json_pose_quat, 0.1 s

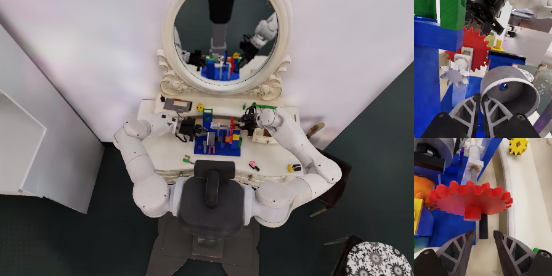R 488 -139 119, 32 51 -80, 93 0 37, 29. L 441 34 87, -6 -97 -25, -98 1 18, 1. Camera -199 12 1242, 47 2 -88, 6 -100 1
{"right": {"position": [0.488, -0.139, 0.119], "rotation": [0.054, -0.637, -0.703, -0.312], "gripper": 0.029}, "left": {"position": [0.441, 0.034, 0.087], "rotation": [0.483, 0.595, -0.522, 0.375], "gripper": 0.001}}

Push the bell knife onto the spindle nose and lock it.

{"right": {"position": [0.490, -0.137, 0.114], "rotation": [0.058, -0.639, -0.703, -0.308], "gripper": 0.028}, "left": {"position": [0.441, 0.034, 0.086], "rotation": [0.484, 0.595, -0.521, 0.375], "gripper": 0.000}}
